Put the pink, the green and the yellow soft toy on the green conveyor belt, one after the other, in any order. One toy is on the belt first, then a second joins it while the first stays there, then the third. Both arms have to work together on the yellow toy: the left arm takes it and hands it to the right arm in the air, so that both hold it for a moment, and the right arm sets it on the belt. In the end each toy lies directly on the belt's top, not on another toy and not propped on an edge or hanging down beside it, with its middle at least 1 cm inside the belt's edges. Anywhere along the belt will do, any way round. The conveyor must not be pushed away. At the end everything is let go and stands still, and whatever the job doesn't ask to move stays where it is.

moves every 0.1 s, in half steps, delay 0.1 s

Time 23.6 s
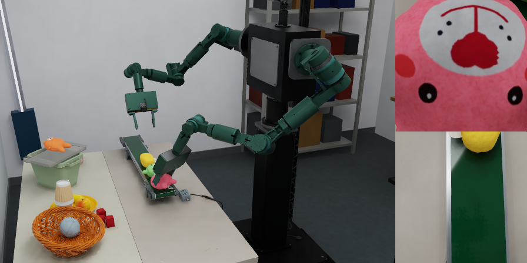C521 R437692755518586453406501467079e473649832 L462719665462587532563499578073e556657616

L503458497
L508424490
L514398480
L533418446
L549448418
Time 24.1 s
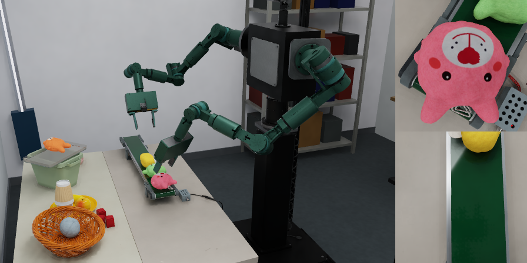C521 R437692755518586453406501467079e473649832 L465701663462586533564500577079e555656612

L544476427
L528482453
L514492480
L504498495
hold
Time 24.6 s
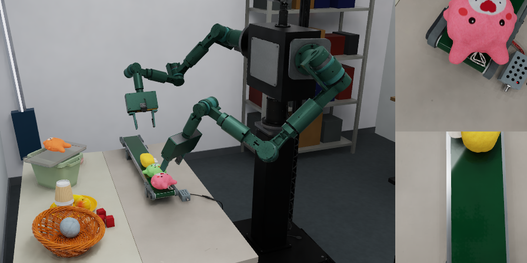C521 R437692755518586453406501467079e473649832 L472695650462587532564500577079e560658601

hold
hold
hold
hold
hold
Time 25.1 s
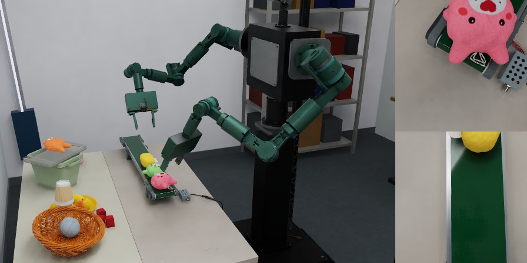C521 R437692755518586453406501467079e473649832 L472695650462587532564500577079e560658601

hold
hold
hold
hold
hold
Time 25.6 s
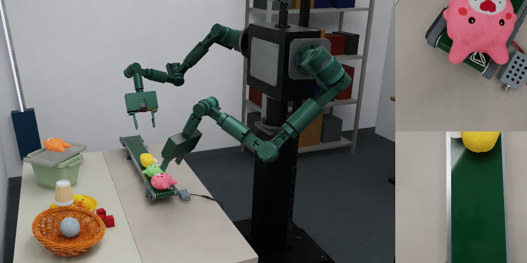C521 R437692755518586453406501467079e473649832 L472695650462587532564500577079e560658601

hold
hold
hold
hold
hold
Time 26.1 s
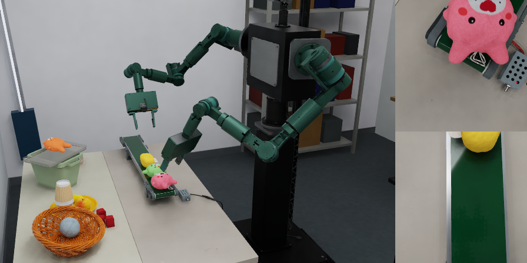C521 R437692755518586453406501467079e473649832 L472695650462587532564500577079e560658601

done
